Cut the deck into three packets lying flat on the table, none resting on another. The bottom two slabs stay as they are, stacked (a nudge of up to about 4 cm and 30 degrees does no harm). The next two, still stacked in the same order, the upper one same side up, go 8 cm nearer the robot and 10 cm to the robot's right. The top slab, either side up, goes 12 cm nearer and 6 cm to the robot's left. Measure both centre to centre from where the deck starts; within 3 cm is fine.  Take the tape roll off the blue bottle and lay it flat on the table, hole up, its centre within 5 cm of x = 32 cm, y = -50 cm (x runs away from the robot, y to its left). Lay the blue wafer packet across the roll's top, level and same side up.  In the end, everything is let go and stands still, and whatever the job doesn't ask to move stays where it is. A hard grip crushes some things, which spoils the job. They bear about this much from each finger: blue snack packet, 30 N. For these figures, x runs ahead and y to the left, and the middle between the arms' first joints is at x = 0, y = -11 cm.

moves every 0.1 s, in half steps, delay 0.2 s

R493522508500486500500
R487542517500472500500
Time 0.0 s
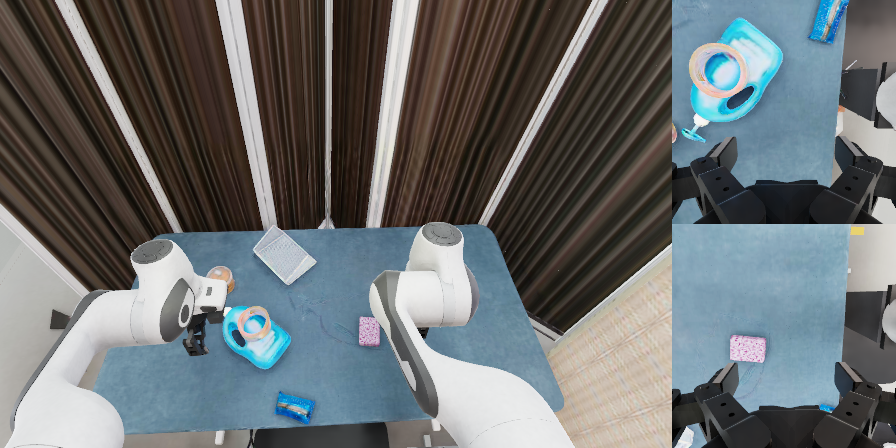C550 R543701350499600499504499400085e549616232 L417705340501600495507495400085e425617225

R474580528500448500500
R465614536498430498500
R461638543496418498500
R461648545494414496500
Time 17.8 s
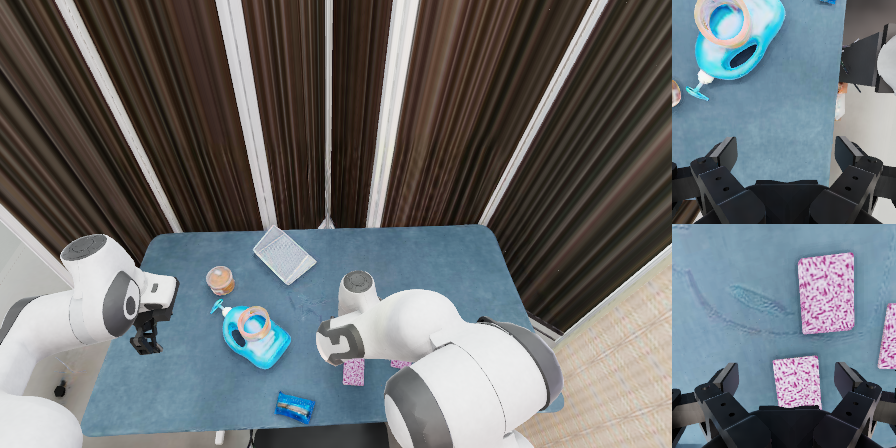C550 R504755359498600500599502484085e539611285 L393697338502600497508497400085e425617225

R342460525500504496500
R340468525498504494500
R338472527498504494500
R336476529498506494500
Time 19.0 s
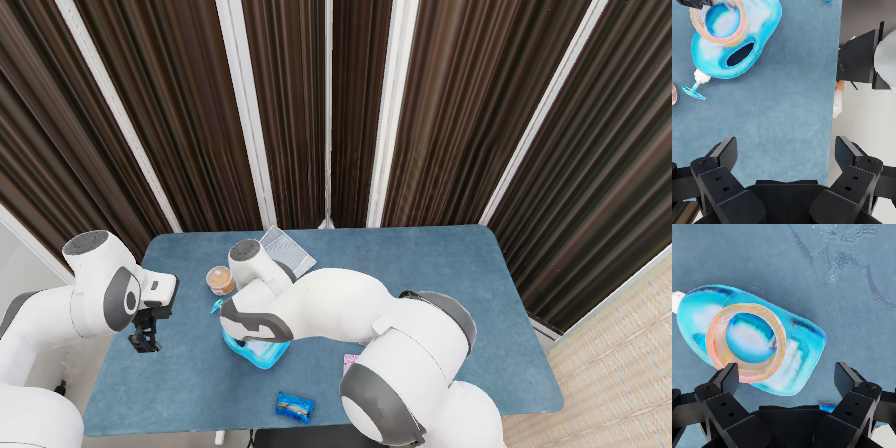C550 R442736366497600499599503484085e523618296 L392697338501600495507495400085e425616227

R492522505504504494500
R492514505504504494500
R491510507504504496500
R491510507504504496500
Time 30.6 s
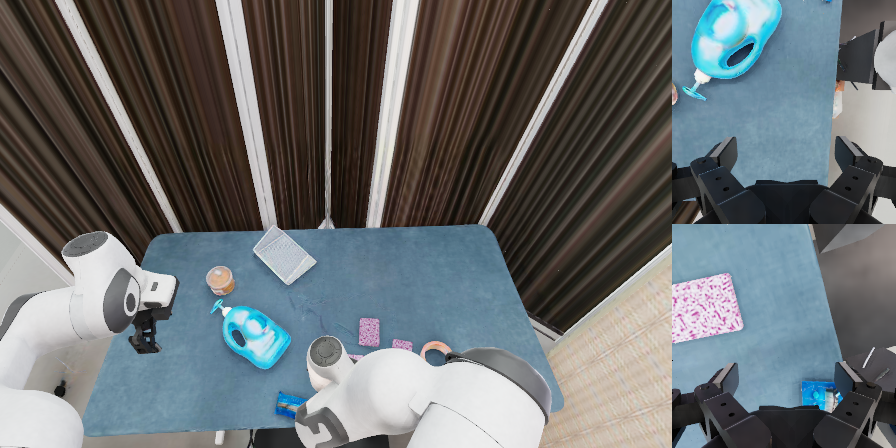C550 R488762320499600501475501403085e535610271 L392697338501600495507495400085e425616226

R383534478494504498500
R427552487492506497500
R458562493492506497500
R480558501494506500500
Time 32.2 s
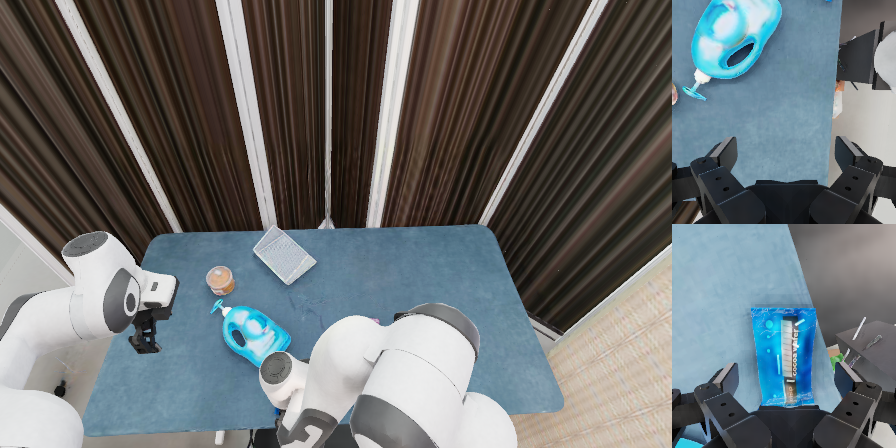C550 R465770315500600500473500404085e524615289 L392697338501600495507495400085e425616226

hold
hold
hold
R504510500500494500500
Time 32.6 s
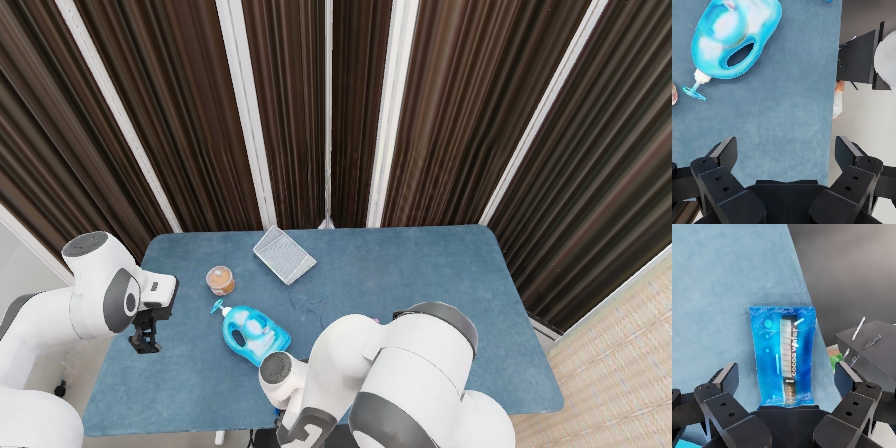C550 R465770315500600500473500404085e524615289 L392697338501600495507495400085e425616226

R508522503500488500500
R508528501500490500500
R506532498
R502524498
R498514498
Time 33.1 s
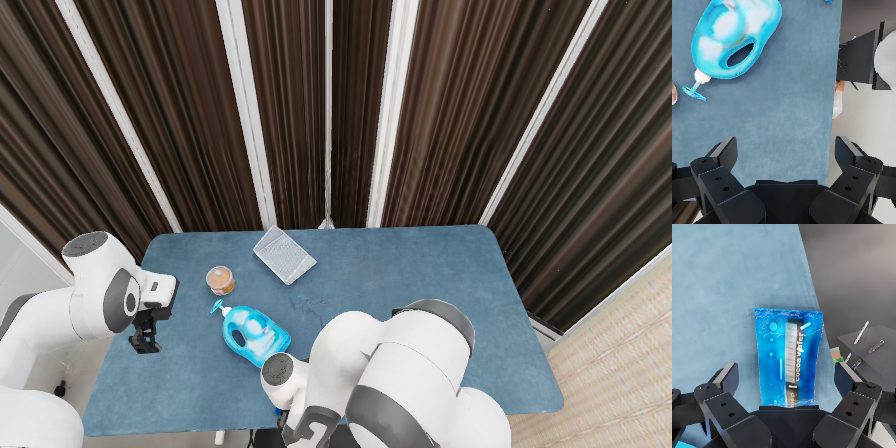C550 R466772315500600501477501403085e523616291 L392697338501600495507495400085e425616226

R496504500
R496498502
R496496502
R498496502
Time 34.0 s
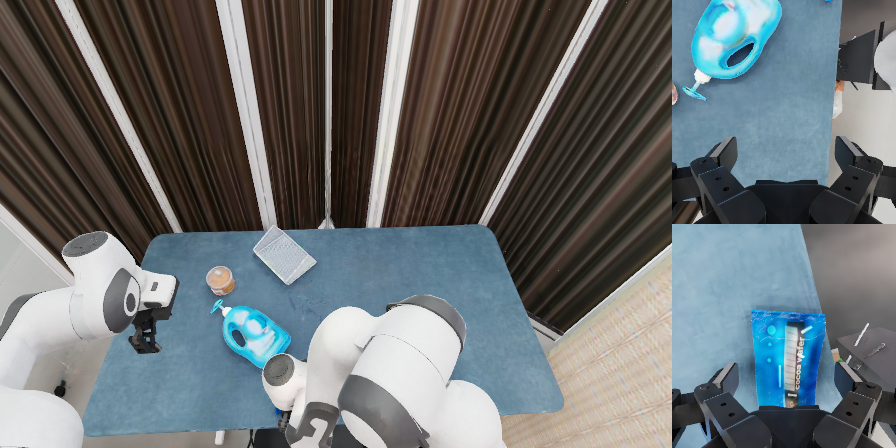C550 R466775315500600500478500403085e521618294 L392697338501600495507495400085e425616226

R502496500500500500473
R502496500500500500488
R502496500
R502496500
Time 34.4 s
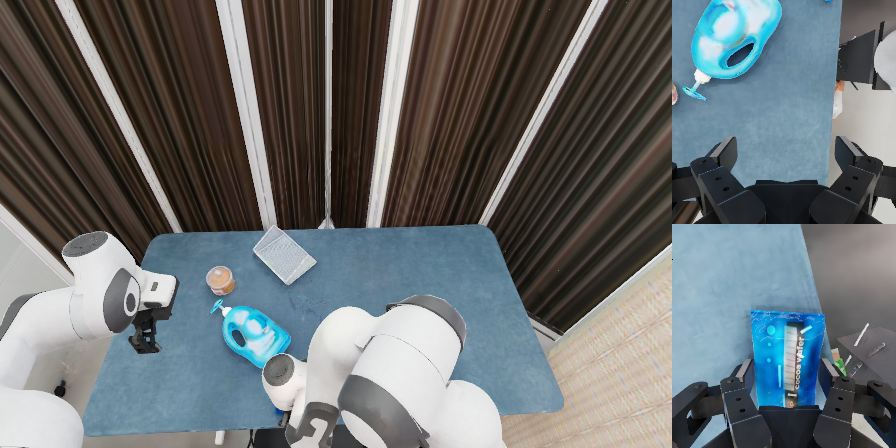C550 R466775315500600500478500403057e521618294 L392697338501600495507495400085e425616226

R502472500
R502450500
R506422502
R514400507
R524420508504496496500
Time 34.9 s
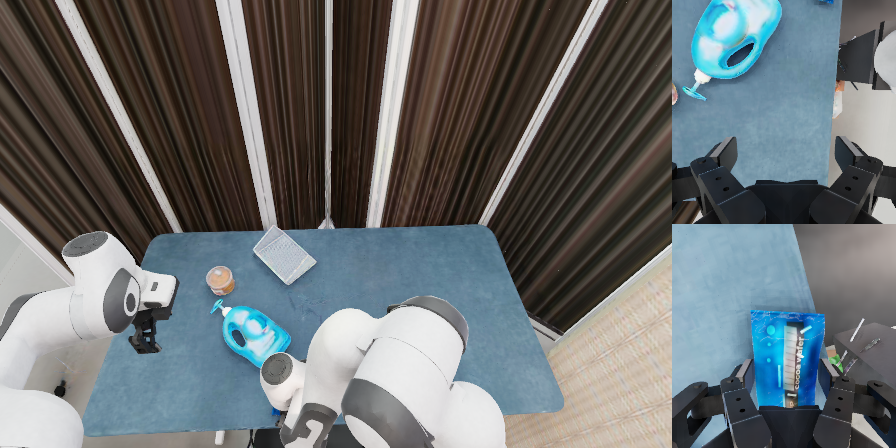C550 R463772314499600498476498403057e523616291 L392697338501600495507495400085e425616226

R530446508506496496500
R532476504506498496500
R530496502
R524504500
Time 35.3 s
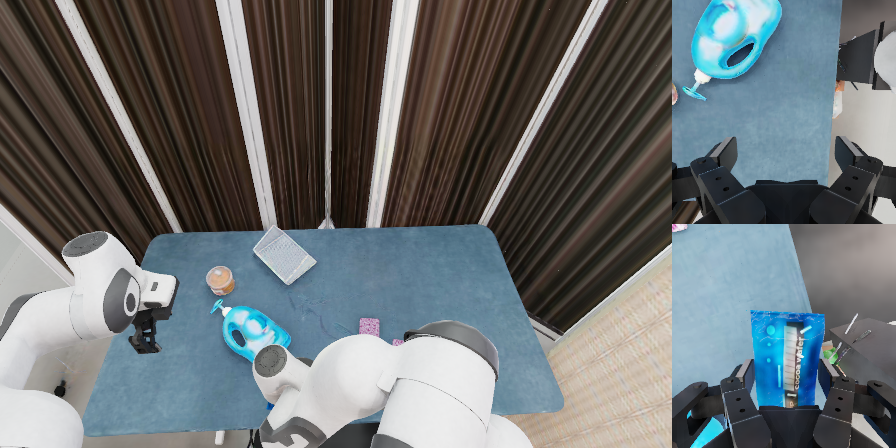C550 R462761315499600500477500403057e528612279 L392697338501600495507495400085e425616226

R518504501
R512502503
R506500502
hold
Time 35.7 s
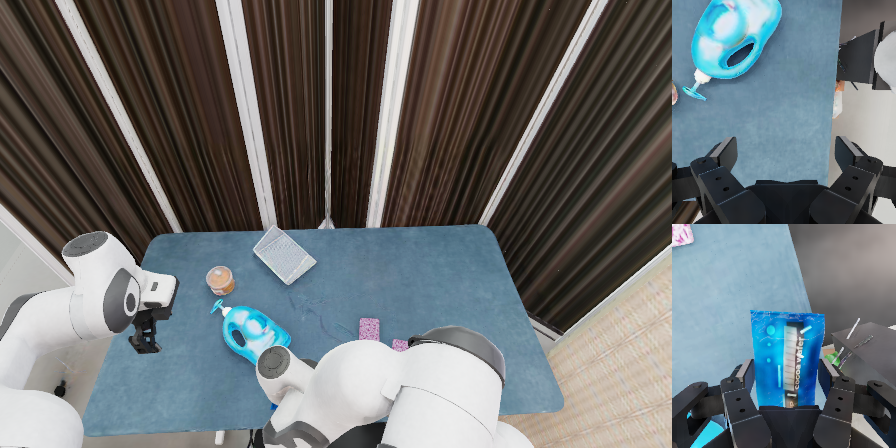C550 R465761315500600500477500403057e529611277 L392697338501600495507495400085e425616226

hold
hold
hold
hold
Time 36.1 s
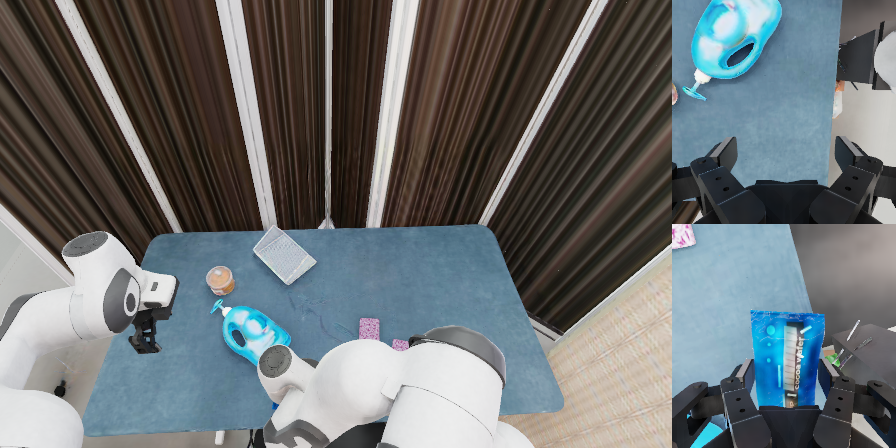C550 R466761315500600500477500403057e529611277 L392697338501600495507495400085e425616226

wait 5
R522498506
R541498513
R580496526
R610494538
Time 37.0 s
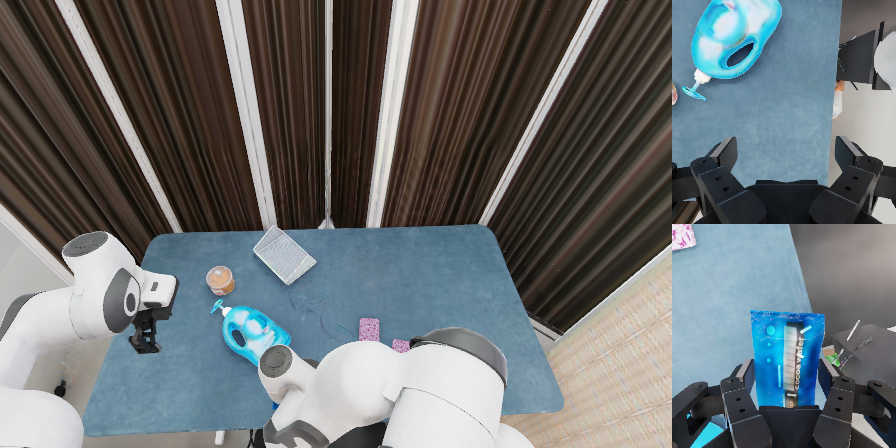C550 R467761315500600500477500403057e530611276 L392697338501600495507495400085e425616226

R639494550
R655492555504502500500
R656490565
R651490573
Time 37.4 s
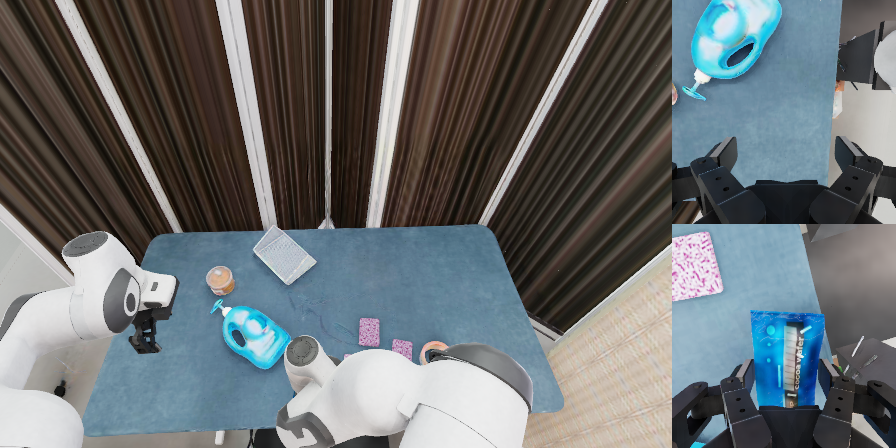C550 R482761320500600498477498403057e534610271 L392697338501600495507495400085e425616226

R647492581504504500500
R646494584
R653496579
R663498572
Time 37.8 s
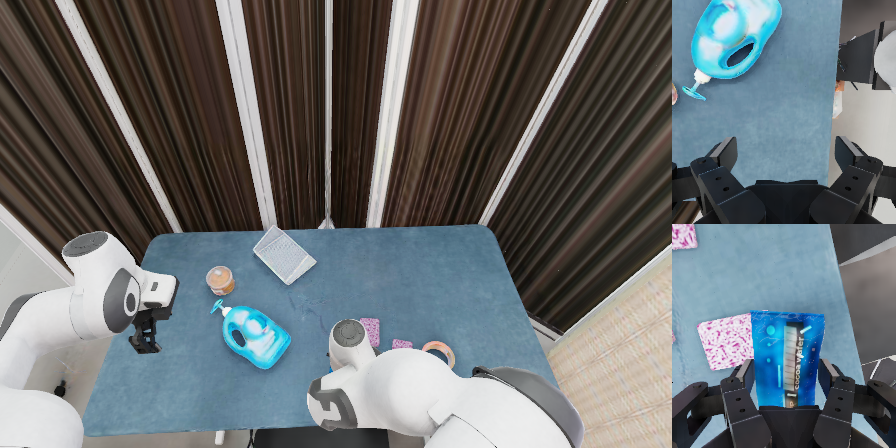C550 R506759330500600499475499403057e540609266 L392697338501600495507495400085e425616226

R671498554500500498500
R674498540
R671498524500500498500
R667498514
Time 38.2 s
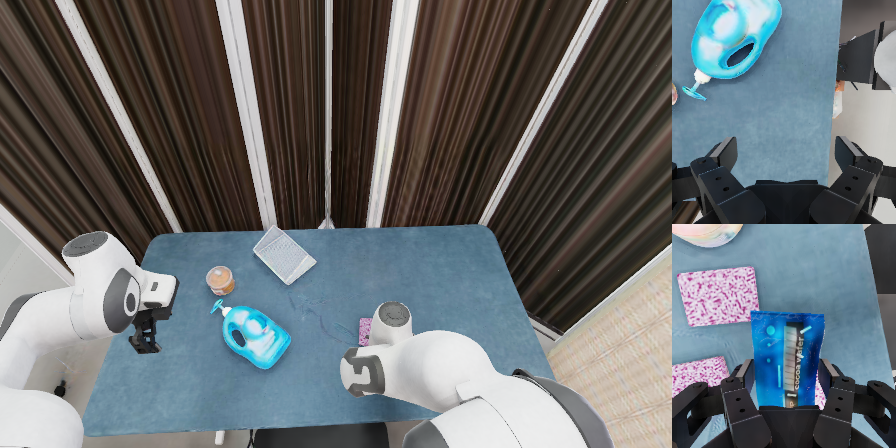C550 R531759341499600500474499404057e543609268 L392697338501600495507495400085e425616226

R657498521
R650496531500500496500
R626500539
R605510542
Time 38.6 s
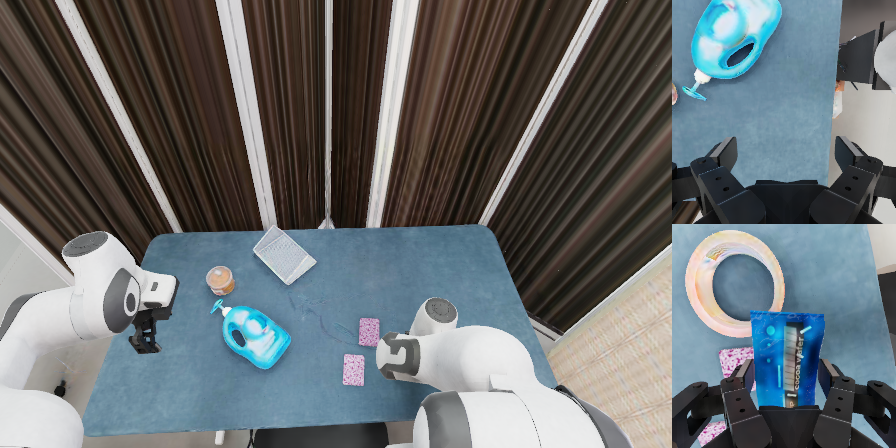C550 R556758343498600501472500404057e548609269 L392697338501600495507495400085e425616226

R578526534494498498500
R560540526492498497500
R543548519490498497500
R531550516492498497500
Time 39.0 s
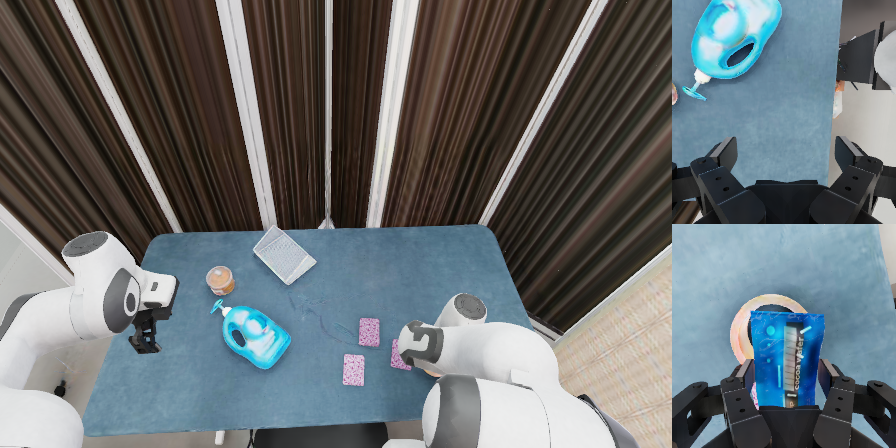C550 R570756347499600504471503404057e550609271 L392697338501600495507495400085e425616226

R523546514494498496500
R519540513
R517532511
R517528513
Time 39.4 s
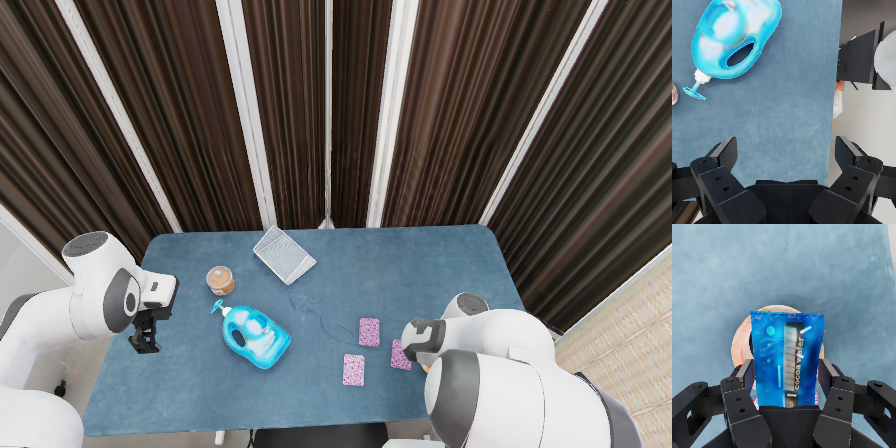C550 R572760348499600501471501404057e552609278 L392697338501600495507495400085e425616226

R515522513
R515520513
R515518513
R515518513
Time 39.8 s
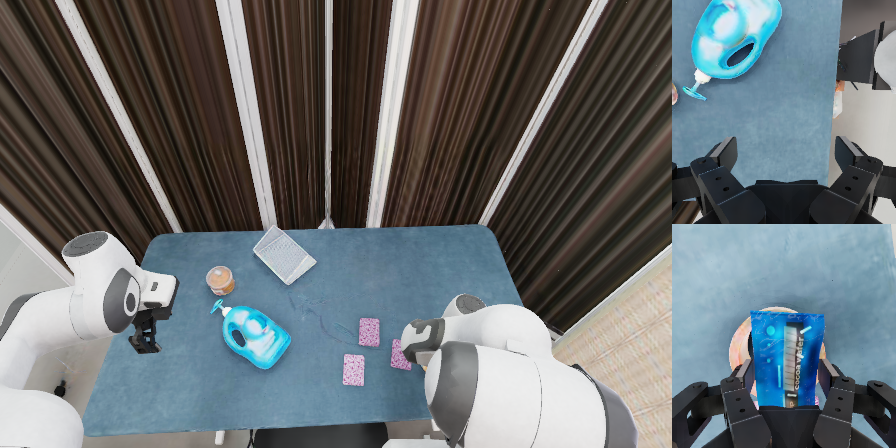C550 R572762348499600501471501404057e552610280 L392697338501600495507495400085e425616226

R515518513
R513518509
R512518505
R506514500
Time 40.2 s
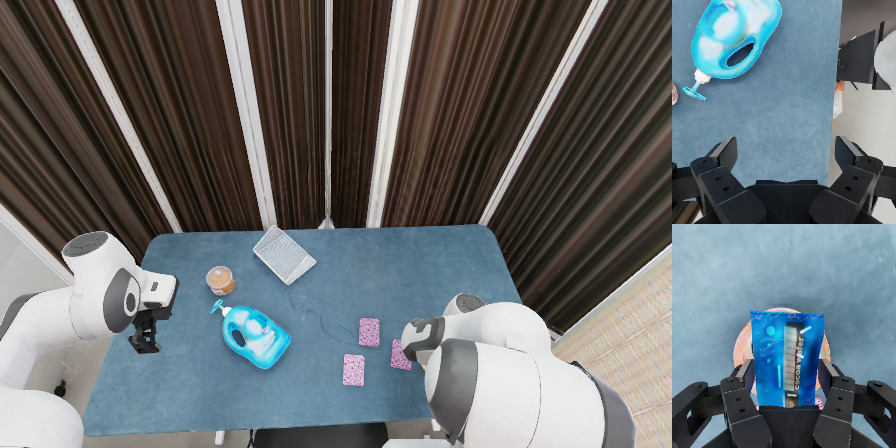C550 R573762349500600501472501404057e553610282 L392697338501600495507495400085e425616226

R502506500
hold
R496496498
R496496498
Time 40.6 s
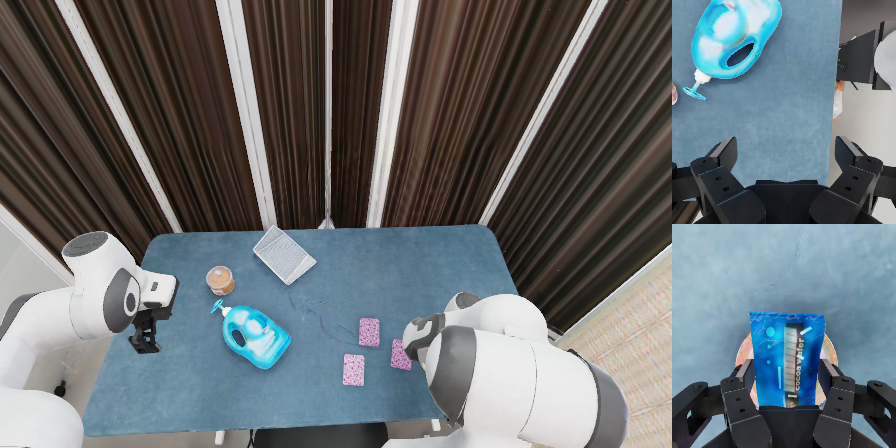C550 R575765350500600500473500404057e554611286 L392697338501600495507495400085e425616226

R496496498
R496496498
R496496498
R496496498
R496496498
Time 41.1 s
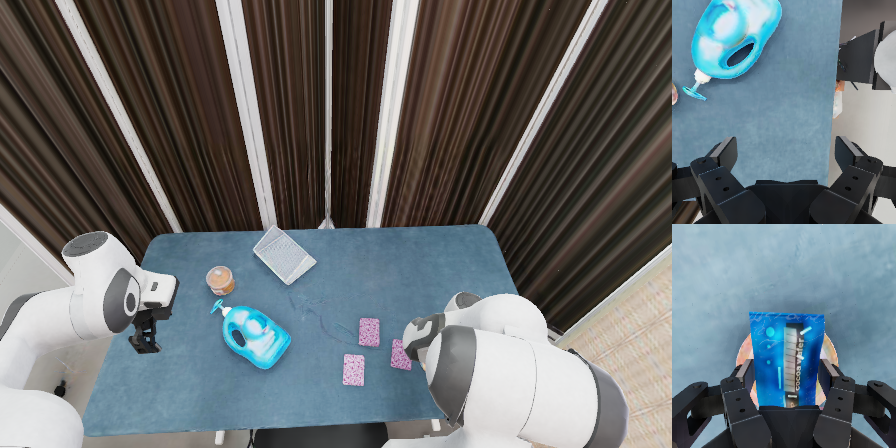C550 R575765350500600500472500404057e554611286 L392697338501600495507495400085e425616226

R496496498
R496496498500500502528
R496494498500500502528
R496478498500500502527
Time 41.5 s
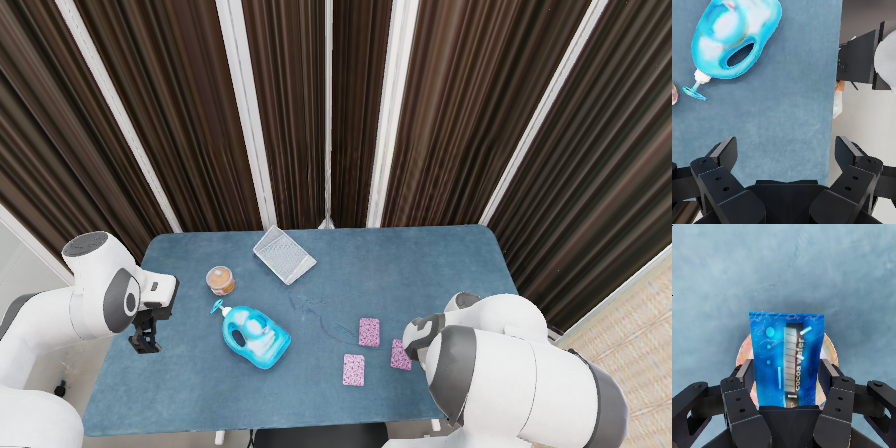C550 R575765350500600500472500404057e554611286 L392697338501600495507495400085e425616226

R496460498500500502515
R496432498
R496408496
R498380496
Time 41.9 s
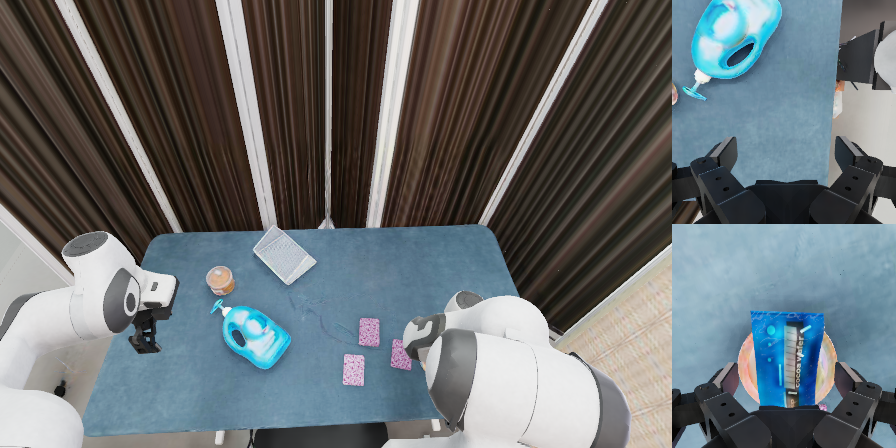C550 R574763350500600500472500404085e553611283 L392697338501600495507495400085e425616226

R502362496
R504370496
R506384496
R508426495
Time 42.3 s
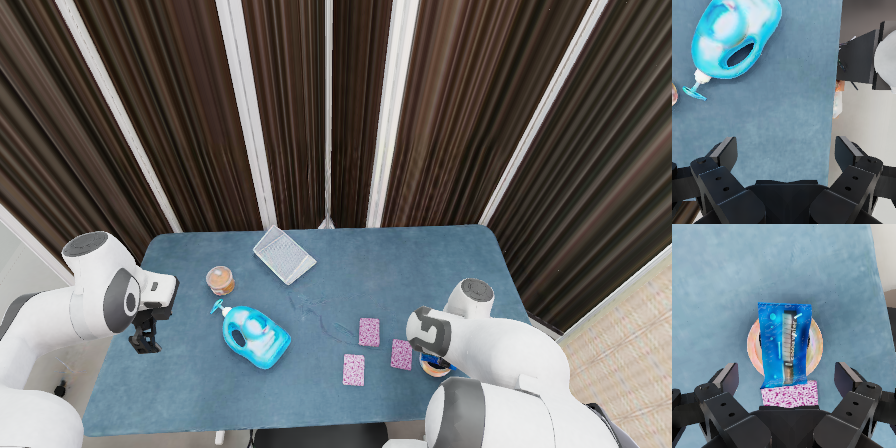C550 R573748350499600499472499404085e550609267 L392697338501600495507495400085e425616226

R508464495
R510490495
R510502495
R511504493
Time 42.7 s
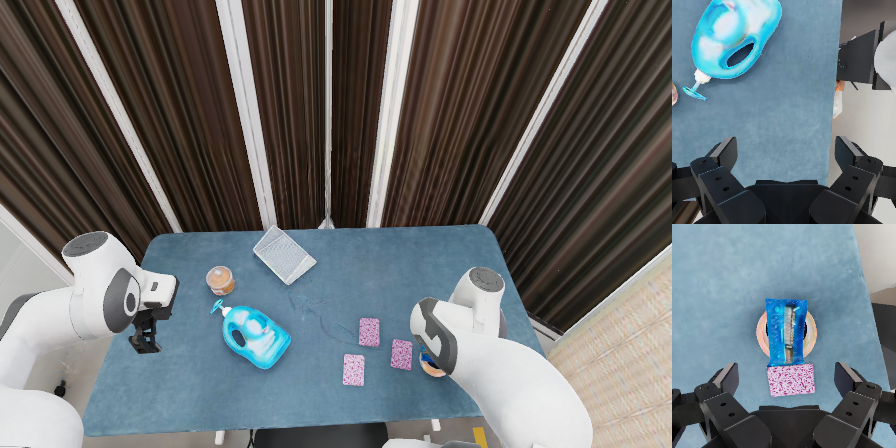C550 R573736350499600502472502404085e547610252 L392697338501600495507495400085e425616226

R510504495
R510504497
R506504500
R504502502
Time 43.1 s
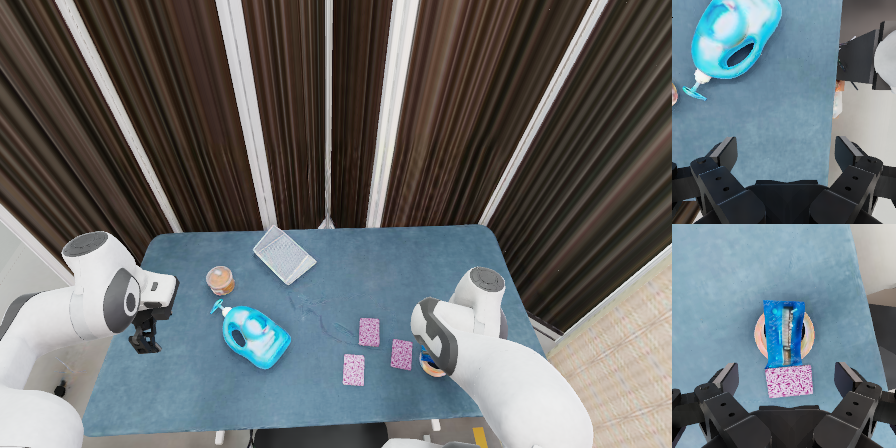C550 R574736349499600501472501404085e547610252 L392697338501600495507495400085e425616226

R502502504
R502500504
R502500504
hold
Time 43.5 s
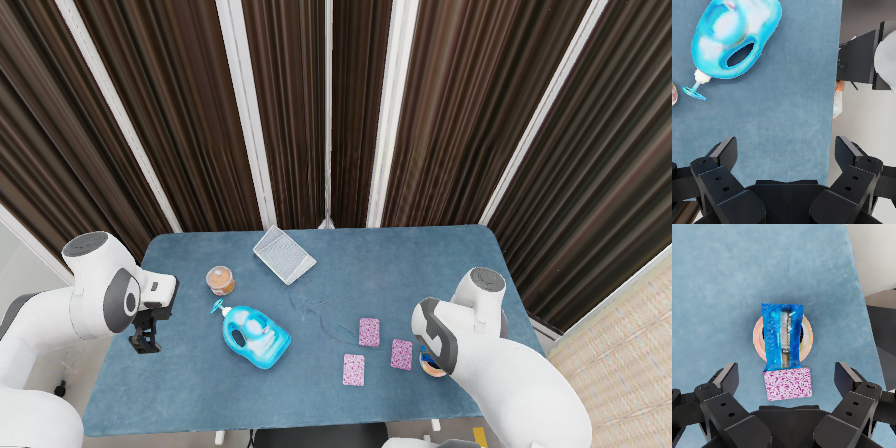C550 R574736349500600500472500404085e547610253 L392697338501600495507495400085e425616226

hold
hold
hold
hold
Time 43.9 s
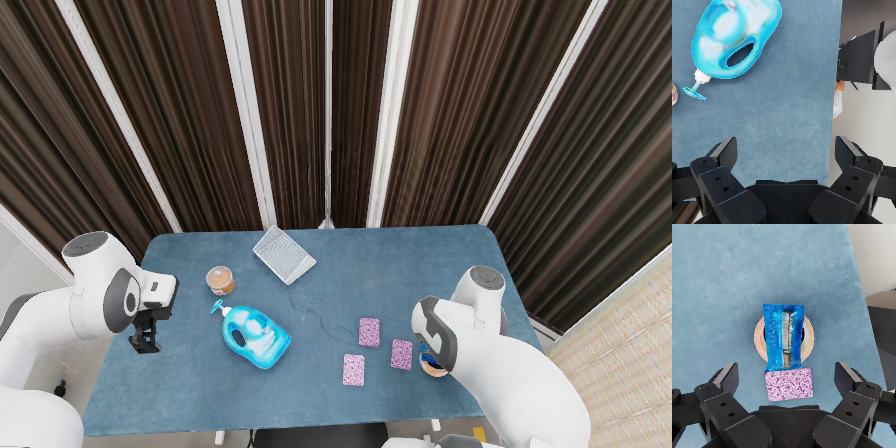C550 R574736350500600499472499404085e547610254 L392697338501600495507495400085e425616226

hold
hold
hold
hold
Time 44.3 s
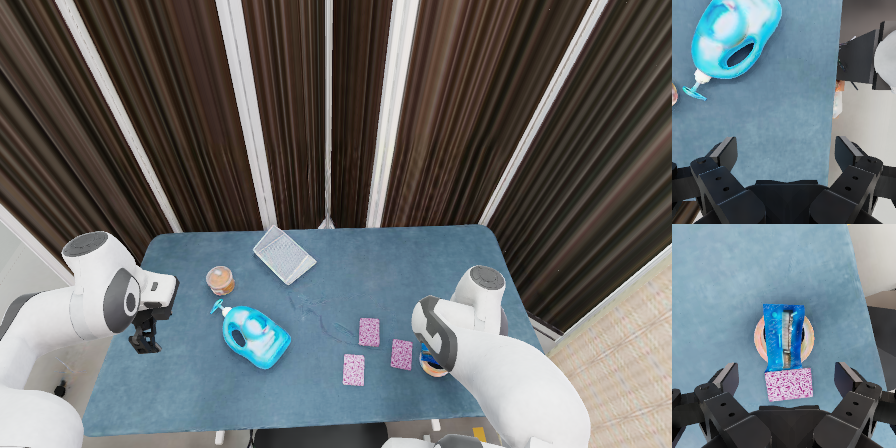C550 R574736350500600499472499404085e547609254 L392697338501600495507495400085e425616226

hold
hold
hold
hold
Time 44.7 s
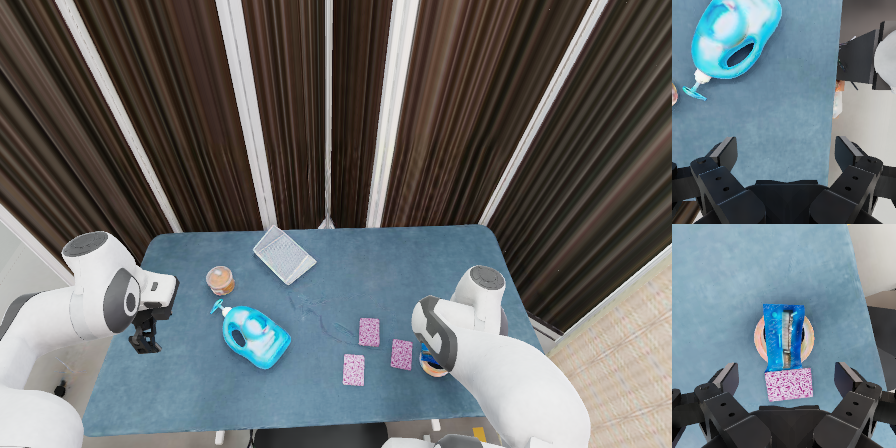C550 R574736350500600499472499404085e547609254 L392697338501600495507495400085e425616226

hold
hold
hold
hold
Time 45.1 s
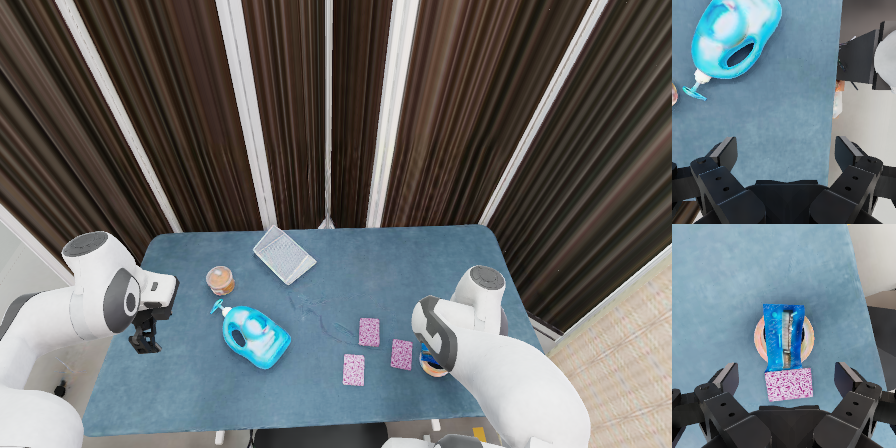C550 R574736350500600499472499404085e547609254 L392697338501600495507495400085e425616226

done
